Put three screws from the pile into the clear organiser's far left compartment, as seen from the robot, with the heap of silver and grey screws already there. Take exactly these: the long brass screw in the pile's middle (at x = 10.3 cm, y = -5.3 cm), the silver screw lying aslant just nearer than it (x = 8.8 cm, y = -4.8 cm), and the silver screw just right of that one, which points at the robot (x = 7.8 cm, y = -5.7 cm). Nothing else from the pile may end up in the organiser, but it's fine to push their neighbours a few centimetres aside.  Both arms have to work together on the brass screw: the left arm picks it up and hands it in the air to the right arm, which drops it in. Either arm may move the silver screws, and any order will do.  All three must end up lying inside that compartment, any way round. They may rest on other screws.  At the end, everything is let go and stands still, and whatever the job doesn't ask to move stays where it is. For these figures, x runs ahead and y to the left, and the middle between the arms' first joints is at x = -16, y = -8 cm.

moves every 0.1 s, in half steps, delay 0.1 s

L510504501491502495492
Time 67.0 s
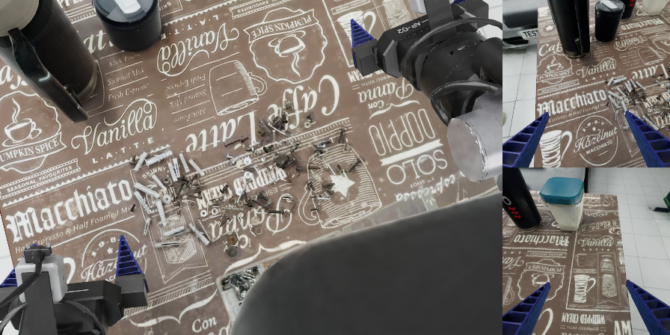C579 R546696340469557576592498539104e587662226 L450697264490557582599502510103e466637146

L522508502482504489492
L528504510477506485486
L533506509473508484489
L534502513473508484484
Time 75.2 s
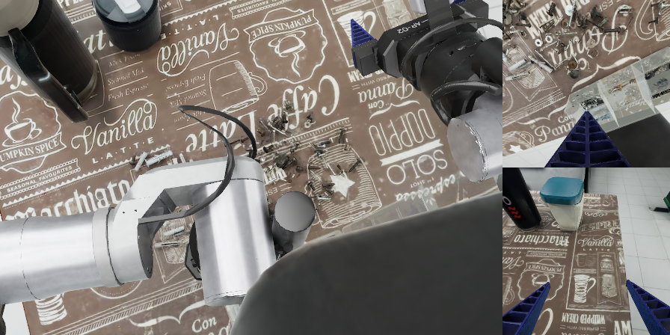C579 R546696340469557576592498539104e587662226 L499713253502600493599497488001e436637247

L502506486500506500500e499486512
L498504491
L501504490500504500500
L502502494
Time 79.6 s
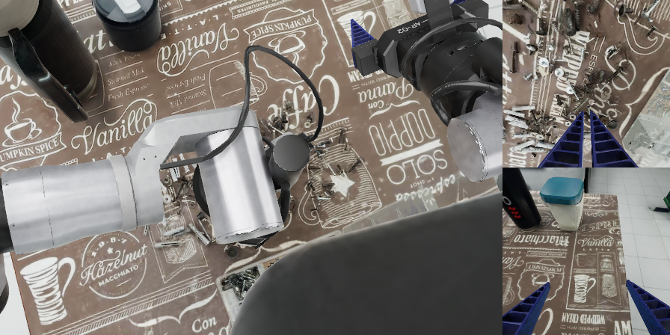C579 R546696340469557576592498539104e587662226 L496724275500600501563500422010e441630256

L504510499
L502510499
L502510499
L502506499
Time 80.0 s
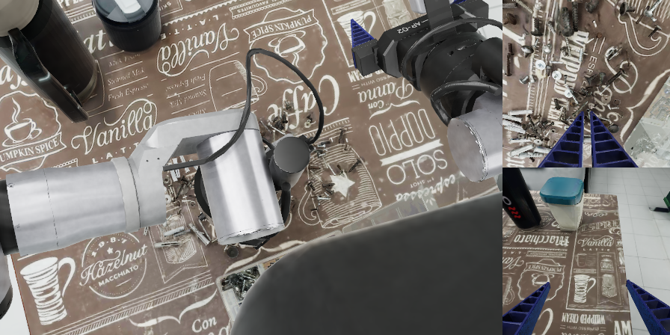C579 R546696340469557576592498539104e587662226 L496726275500600501563500422010e441631255

L502502499
L502502499
L502502499
L502502499
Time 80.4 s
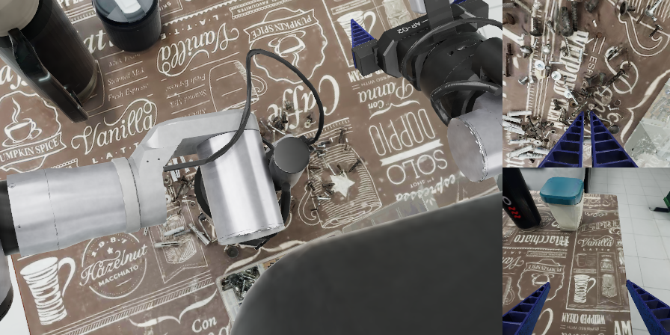C579 R546696340469557576592498539104e587662226 L496726275500600501563500422010e442631255

L502502499
L502502499
L502502499
hold
hold
L502502499498502499495
L502502499498502499495
L502502501500500500495
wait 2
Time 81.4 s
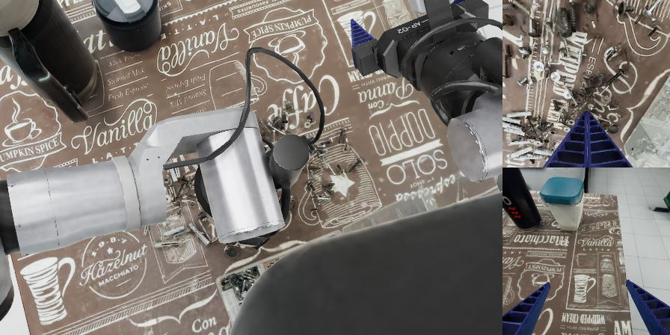C579 R546696340469557576592498539104e587662226 L496726275501600500562500422003e441630256

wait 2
L502482499500500500504
L502462499
L501448502
L501448502
L501470502
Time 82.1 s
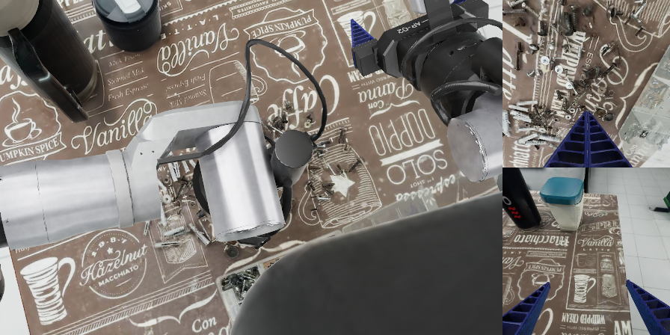C579 R546696340469557576592498539104e587662226 L496717274501600500562499422003e440628257

L502490501
hold
hold
hold
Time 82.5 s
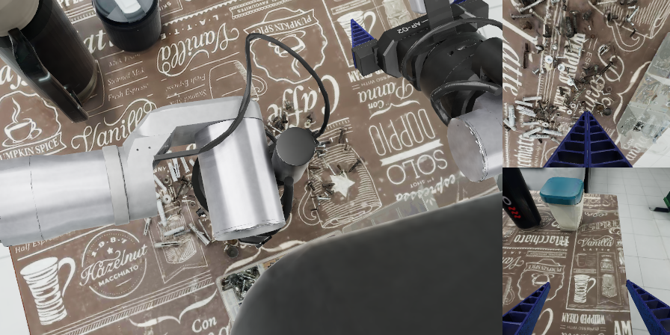C579 R546696340469557576592498539104e587662226 L496716274501600500562499422003e439627257

hold
L501492490499488502500
L503486480498476501500
L506482471498470499500
L506482464498466499500
L507488469496468499500
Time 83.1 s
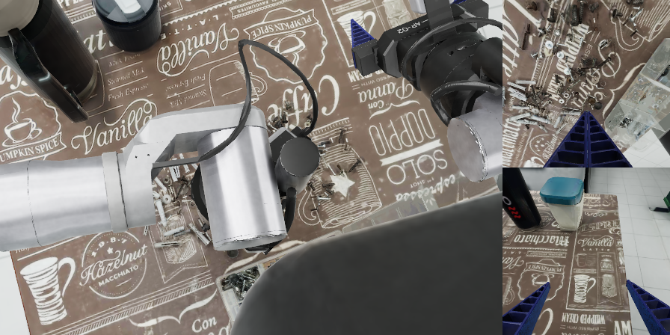C579 R546696340469557576592498539104e587662226 L497713269500600499578499438003e438627256

L505492474496468501500
L504496476496466501500
L507498475498466499500
L507498475498466499500
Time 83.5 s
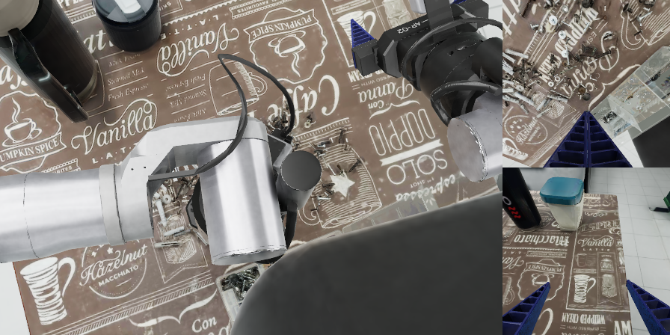C579 R546696340469557576592498539104e587662226 L498712264500600496591499460003e437630254

L505500474496466499500
L504500476496466501500
L503500476496466501500
L506500479498466499500
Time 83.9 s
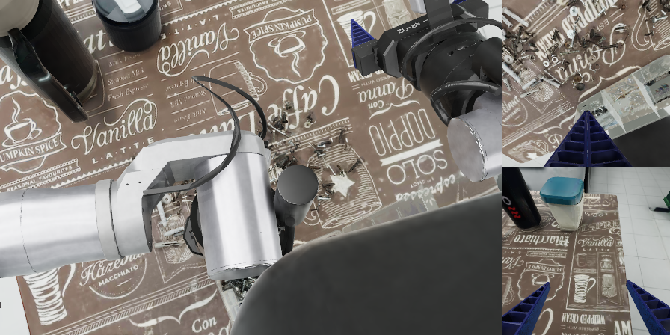C579 R546696340469557576592498539104e587662226 L498712259501600494599498485003e436633251

L504502478498466499500
L503506480498478499500
L505506483498488499500
L504506487498492499500
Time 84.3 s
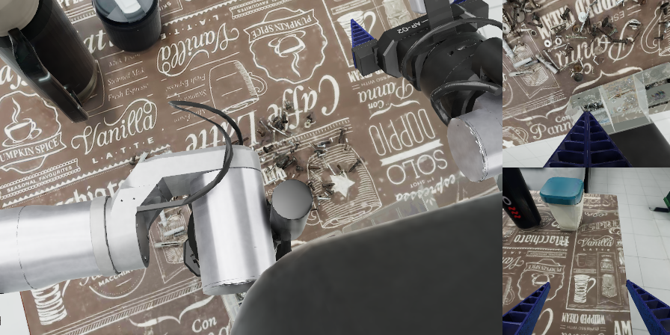C579 R546696340469557576592498539104e587662226 L499712255502600493600498503003e435635249

L503506488500494500500e499494504
L503506488500494500500e498492506
L501504490500494500500
L501504488498494499500
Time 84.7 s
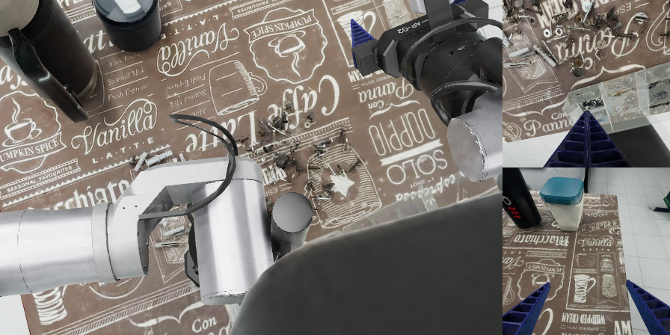C579 R546696340469557576592498539104e587662226 L499713253502600493600499508003e435635248

L503504490
L503502497
L502502499
hold
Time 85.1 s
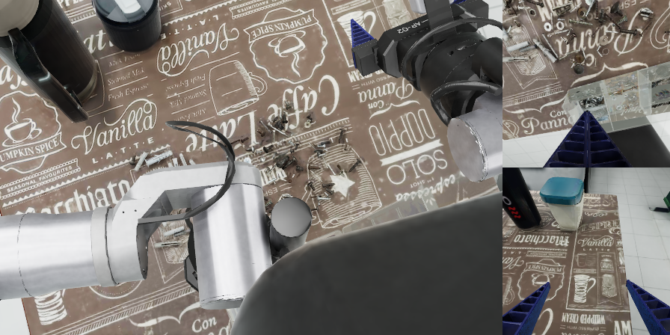C579 R546696340469557576592498539104e587662228 L499714252502600492600498509003e435636248

hold
R495500495489502501500 L502520499
R490498491477502500500 L504538499
R482488491470502502492e517496573 L503528497500500500514
R480488488466504503492e526490588 L502508499500498500508
R482490489465502499491
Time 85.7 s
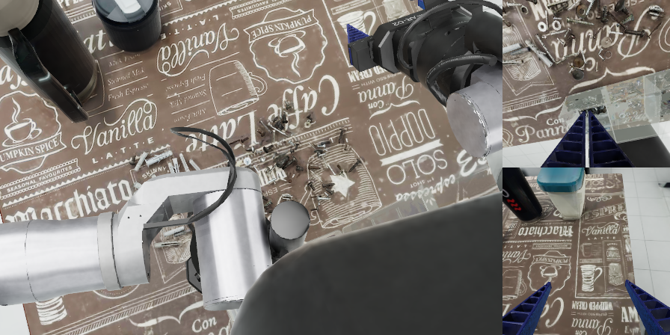C579 R544696337470572563593507536097e587661238 L499719252502600492600499510012e435637247

R478492488465502501495
R482492489465504501493
R482492489465504501494e505470586
R482492489464504503492e514462587 L502484501500488500500
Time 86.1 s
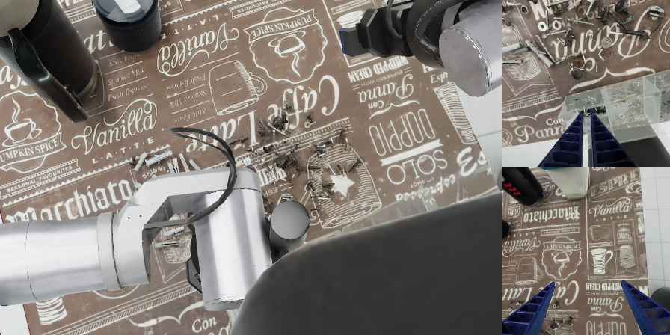C579 R539694333470586542594518530088e585658255 L499719252502600492599498510011e435637247

R487494488465502499494 L499470502499478502500
R483496485463502500493 L496466507501472502500
R483494485462504502495e490460568 L494468515502466501500
R484494483462504502492e497454563 L492480521502464501500
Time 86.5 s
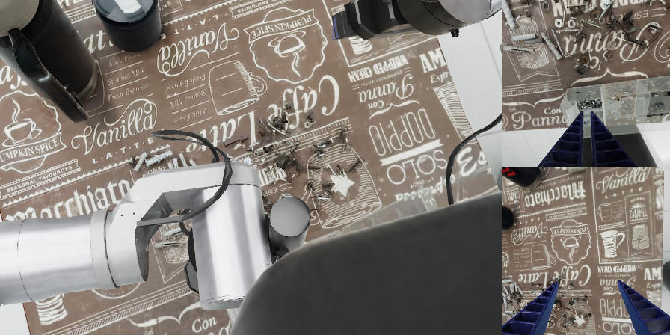C579 R536694330470594517594527522080e584650270 L499712253503600493595499531011e434637246

R488496484463504498494 L490492528501466502500
R484496481465506499492 L489500532501466502500
R484496481467508499495 L486502536501464502500
R488498482474520497491 L486504538501464502500e495490505
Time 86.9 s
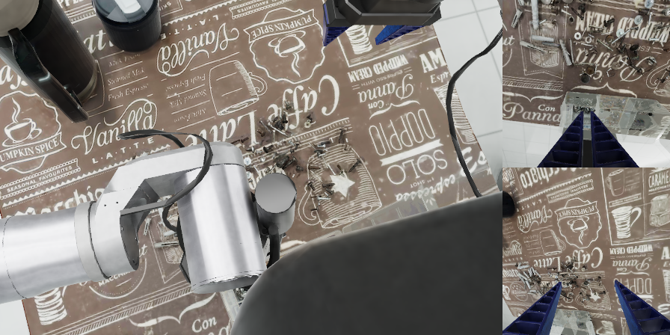C579 R532693326470595494595531511070e582643279 L498712259503600495584500555011e433637246

R488498482481530495493 L487504538501464502500e496488507
R487498480483532495491 L485502539503464505500
R487498480483532495494 L487502538501464502500
R487498480485532496491 L488504536501464502500
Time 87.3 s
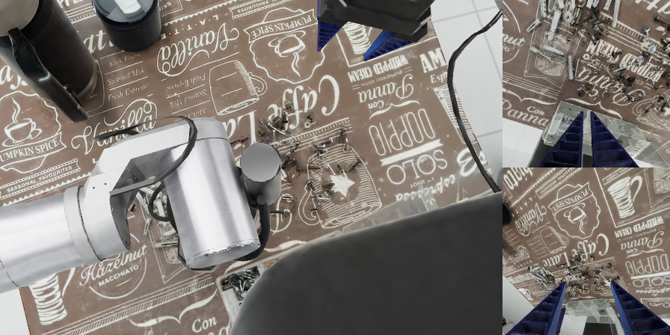C579 R529692322470595487595527483059e582640282 L495712267502600497566501575011e432636246

R487496478485532494493 L491506533501464502500
R488498476483532495490e512496501 L492508529501466502500
R488500476483532495493 L493508527501466502500
R489500478485532494491 L493516525502464501500
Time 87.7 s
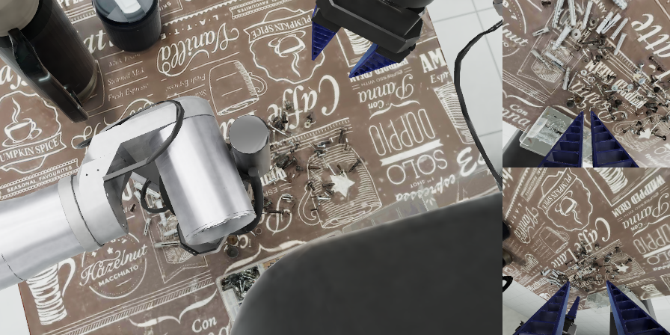C579 R527691317470594483588520457048e583640282 L494714273502600498544501590011e433637245

R486498475485532496494 L492522523502464501500
R485498477485532496491e517498498 L494528515501466502500
R487500478487526496493e522494502 L499528510501470502500
R495502488493516496500 L501520502500480500500
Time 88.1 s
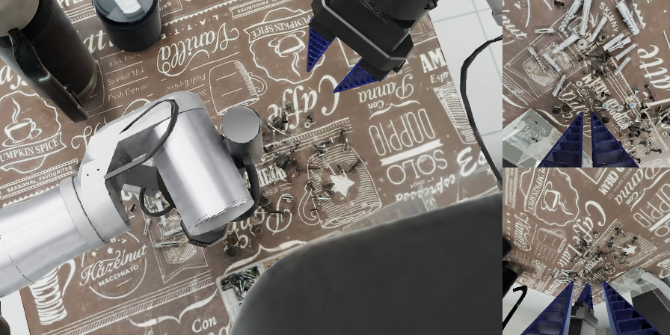C579 R524691312469593480576511436037e584641281 L492719277500600500520500598011e435640243

R493500488492516498493 L499516502500484500500
R492498485490520497494 L499516504500484500500
R494500486490516497500e522488504 L499514504500486500500
R494500490494512498500e528482510 L499512504502490501500
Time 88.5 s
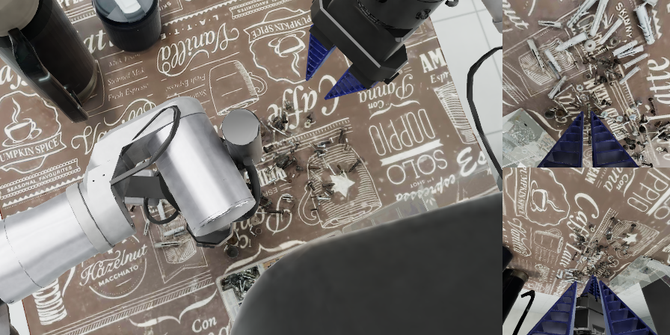C579 R522691309468592477567505426031e586641280 L492722278500600500508500600011e436642242

R498500493495512496495 L501506502
R492498490494514498495
R492500490494514498500
R496500493496510499500e525482509
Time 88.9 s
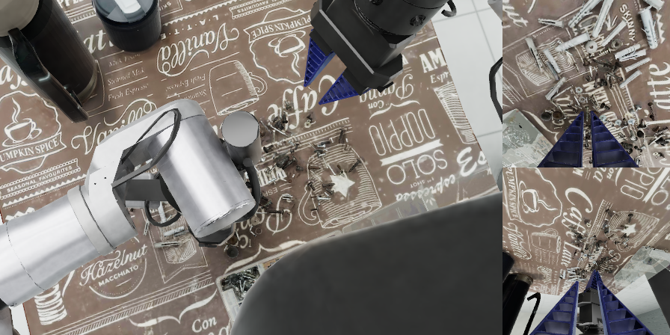C579 R521691308467592477559501420027e589639281 L492723278500600500506500600011e436643242

R499500498e524478511
R504502501
hold
hold
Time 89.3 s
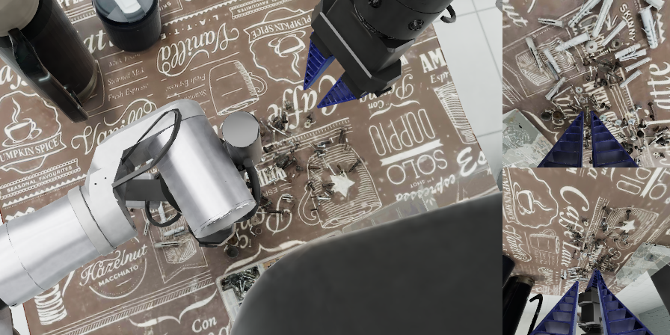C579 R521691307467592477558500418027e591638282 L492723278500600501506499600011e436643242

hold
L498504499
L498510499500504500500
L498512499
L498510499
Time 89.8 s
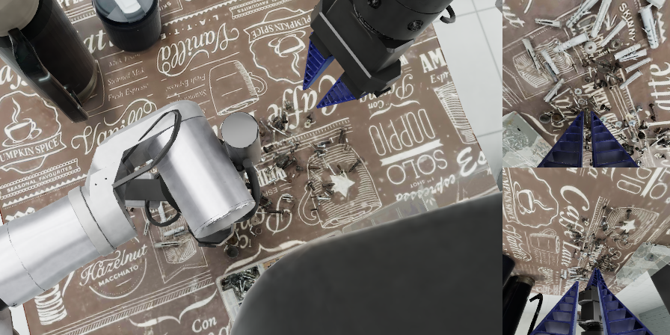C579 R521691307467592477558500418027e591638282 L492724278500600501508499600011e436643241

L498510499
L499510498
L501508498
L501504498
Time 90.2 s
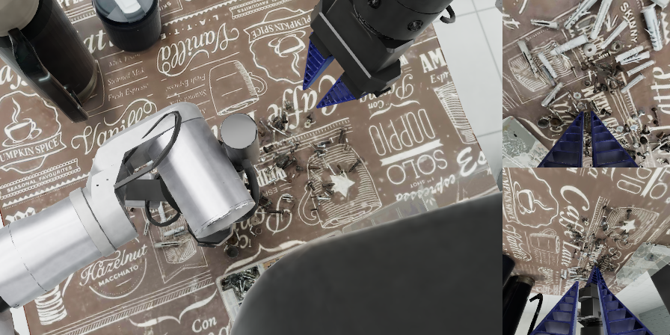C579 R521691307467592477558500418027e591638282 L492726278500600501508499600011e436643241

L501504498
L501504498
L501504498
L501504498
L501504496
L499504496
L499504498
L501502498
L499502496
L499502496498502501495
L499502496498502501495
L499502496498500499495
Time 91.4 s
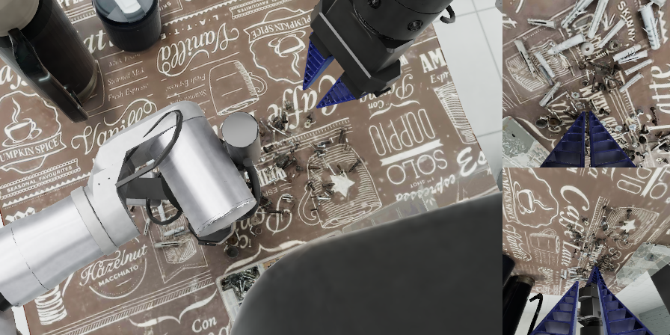C579 R521691307467592477558500418027e591638282 L492726279500600501508499600004e437643241

L497502495498500499496
L498502493
L497502495
L497482495499500502504
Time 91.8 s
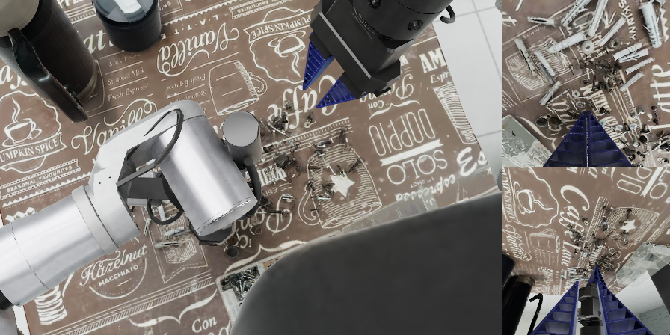C579 R521691307467592477558500418027e591638282 L492726278500600501508499600004e437643242

L497462495
L497450503
L497450503
L497470503
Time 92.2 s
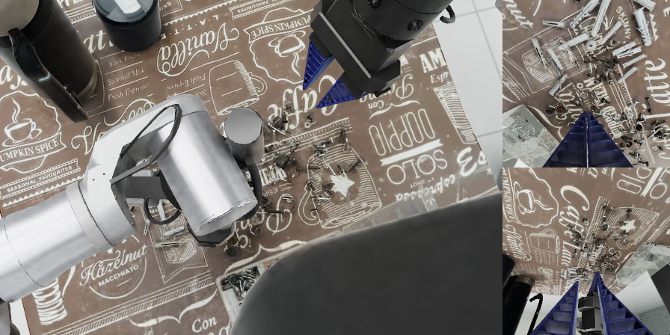C579 R521691307467592477558500418027e591638282 L492717278500600500508500600004e435641243

L499490502
L496498501
hold
hold
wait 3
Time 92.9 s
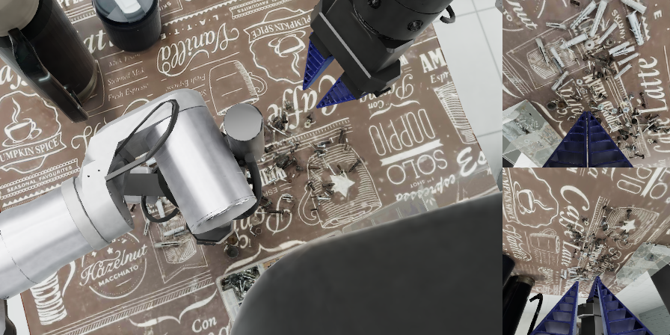C579 R521691307467592477558500418027e591638282 L492716278500600500508500600004e434640243

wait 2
L498494501502492492500
L495488503504482487500
L493484502503474482500
Re515478512 L497478503503472480500
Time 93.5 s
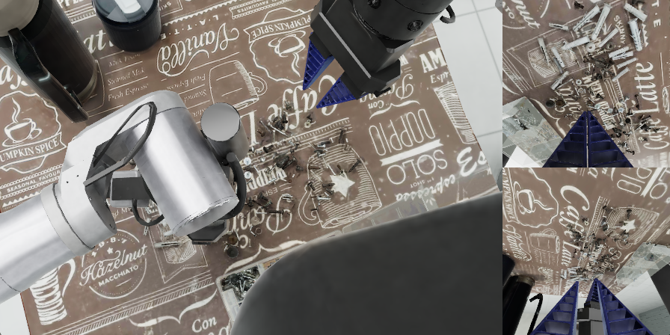C579 R521691307467592477558500418027e592637282 L491714279508600503497498600004e430640239

Re519472515 L495478505505472481500
R506502502 L495478503506472479500
R478500482 L495480503506472479500
R454496464 L495480505505472481500
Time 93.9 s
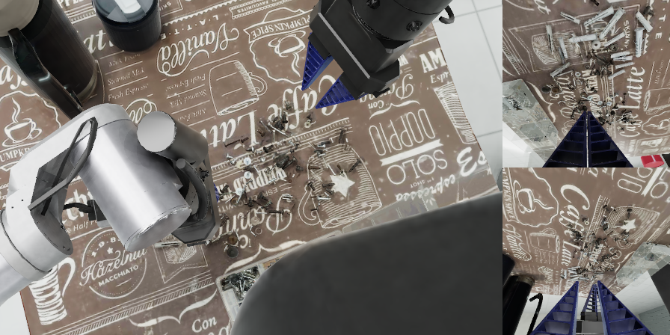C579 R519691306467592477557500418027e593635284 L490709280521597510476495597004e423640231

R461496469 L498488501503482488500
R464496472e492494508 L496490501503486490500
R454496464e485494510 L497486503504482487500
R448496457 L495486503502480486500
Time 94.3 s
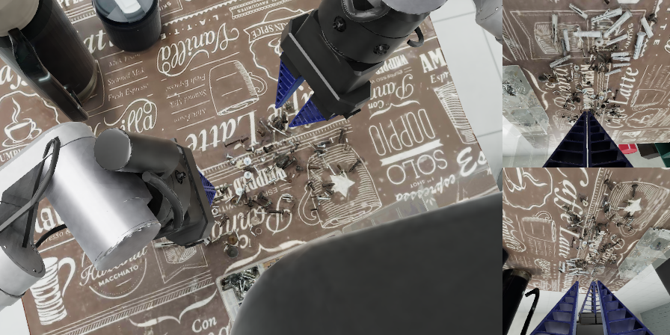C579 R509690299467592477557500418027e590636284 L488706281528595516463495593004e419641224

R447500459 L498486501502480486500
R452500462 L495488503504482487500
R459500468 L496490501503484488500e496508462
R467500476 L496492501503486490500e500510471
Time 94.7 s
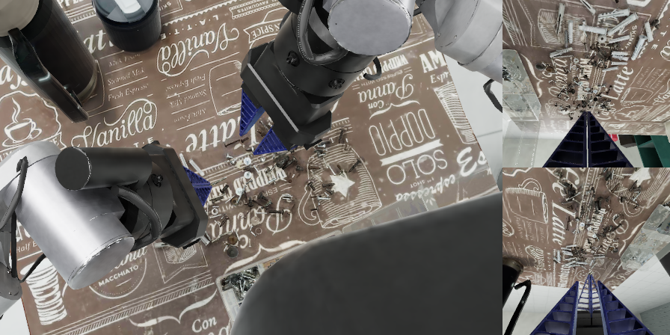C579 R499690291467592477558500418027e584637284 L487703282534592522451498587004e417641217

R476506481 L500492500502490492500
R483510487 L499494502502492494500
R487510488 L499496502501492496500
R488510491 L498498501501494496500
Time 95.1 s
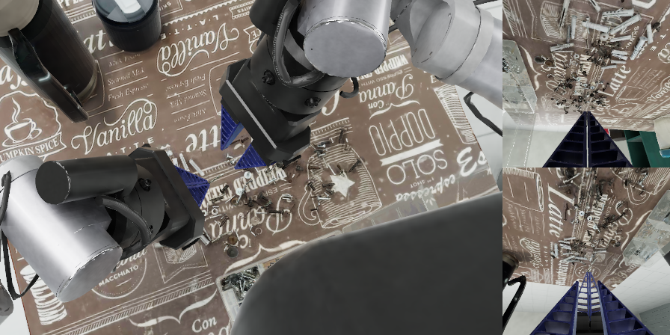C579 R495691288467592477558501419027e581638284 L487702282536590525446499584004e417642213

R491510493e497496503 L500498500
R493508494e499496504 L498498499501496498500
R497506497 L500498500501496496500
R495506496 L500498500501496496500
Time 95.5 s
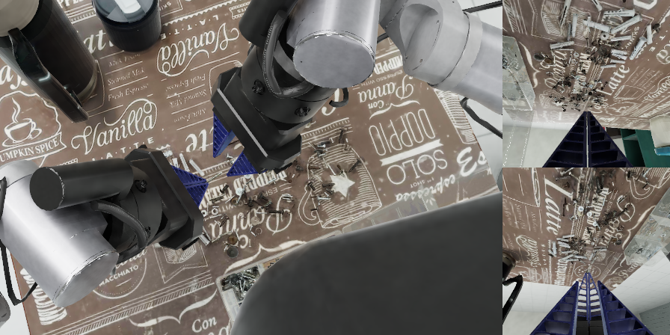C579 R493692286467592477558500419027e580638284 L487701282538589527443499582004e417642212

R493508496 L500498500499496498500
R495506496
hold
hold
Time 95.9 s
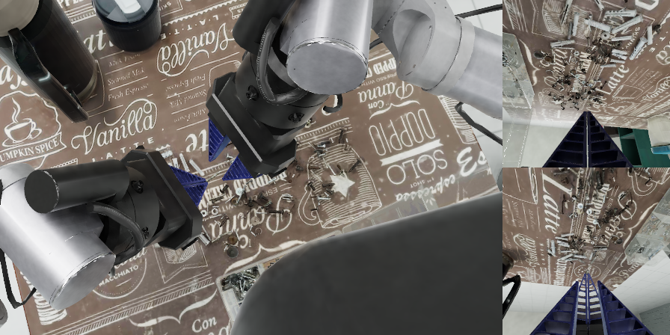C579 R492693285467592477558500419027e579639284 L487701282538588527442500582004e416642211

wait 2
R498510499
R496518499
R497520497
R499514496
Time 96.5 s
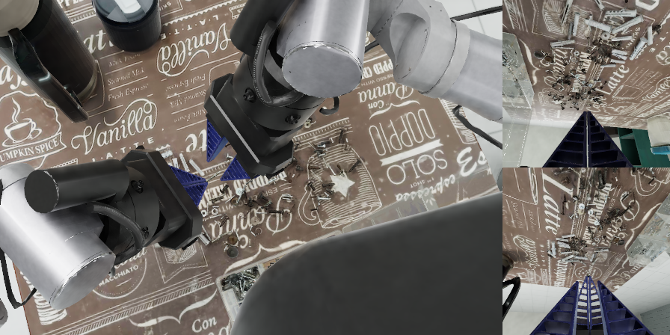C579 R491696286467592477558501418027e578639283 L487701282538588527442500582004e416642211

R499512496
R499514498
R499516498
R497514495
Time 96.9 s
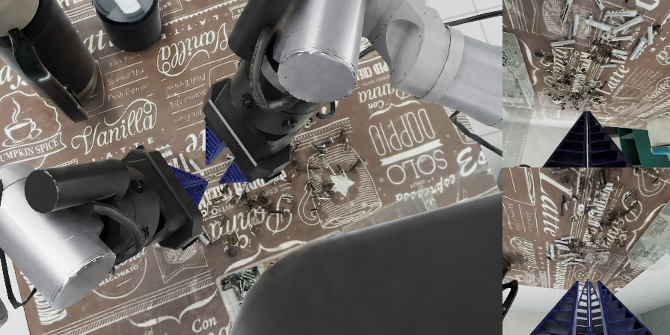C579 R490698285467592477558501418027e578640283 L487701282538588527442500582004e416642211

R499512496
R501506498498500499494
R502504499498500499494
R501500498500498500487
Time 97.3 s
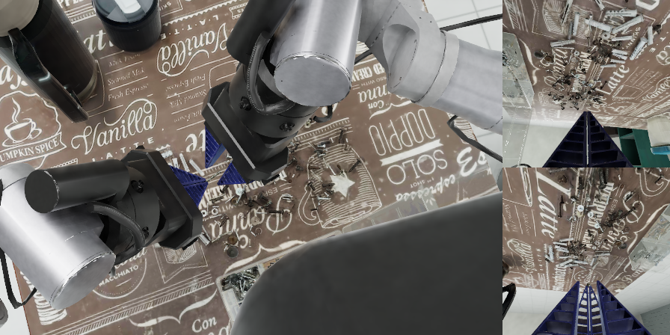C579 R490699285467592477558500418022e577641282 L487701282538588527442500582004e416642211

R501500498500498500488
R501500498500500500490
R500500500500500500493
R502500501500500500495
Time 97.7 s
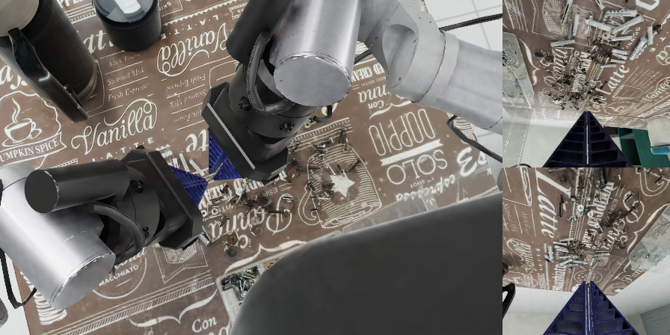C579 R490699285467592477558500418004e577641282 L487701282538589527442500581004e416642211

hold
hold
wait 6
L500500500500500500516
L500500500500500500516
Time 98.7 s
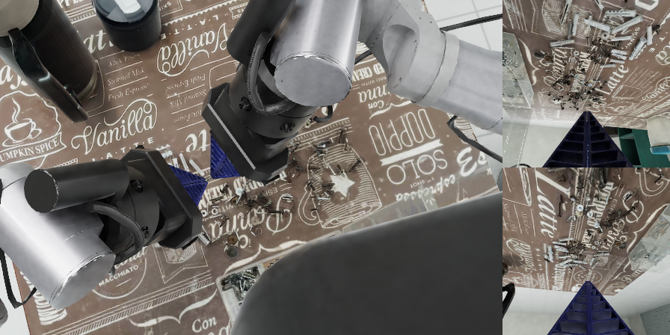C579 R490699285467592477558500418002e577641282 L487701282538588527442500581008e416642211

L498500499502500501511
hold
hold
hold
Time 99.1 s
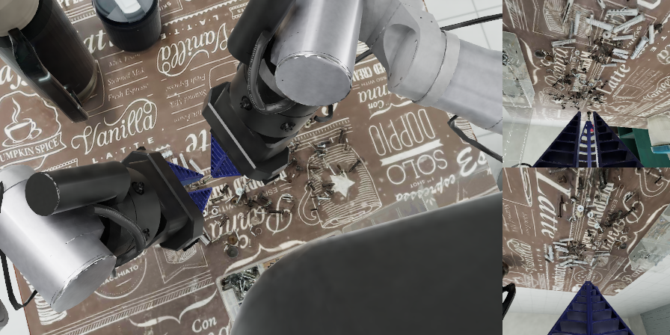C579 R490699285467592477558500418002e578641282 L487701282538588527442500582018e416641210

L498502501
L475488487500500500515
L454474471500500500515
R503506480498492499500 L438478468500498500519
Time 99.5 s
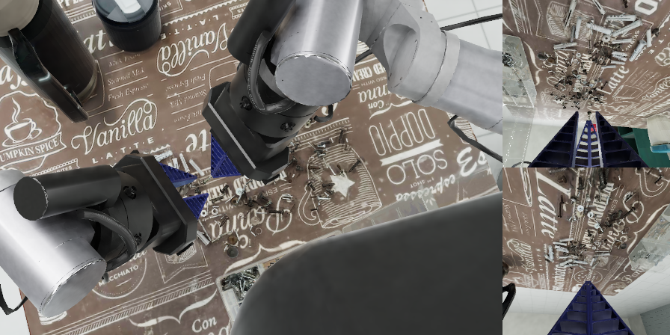C579 R490699285467592477558500418002e577641282 L483698279538588527442500582032e413638207

R508510463497486497500 L440486469500500500512
R511510461497486497500 L445492474499500502507
R512510456497482497500 L445492474500498500511
R515514446495478496500 L438494470500498500510e482456445
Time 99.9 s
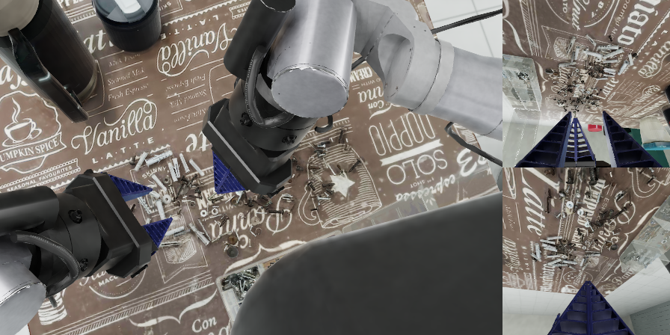C579 R492701278472592472566498425002e577642281 L471696273539588527442500582047e407629197

R512514447495480496500 L441496471499500502505e486462453
R515514444495478495500 L447496475500500500508
R516516434495474495500 L443496474500498500508
R511512453497482497500 L457498482499498502505
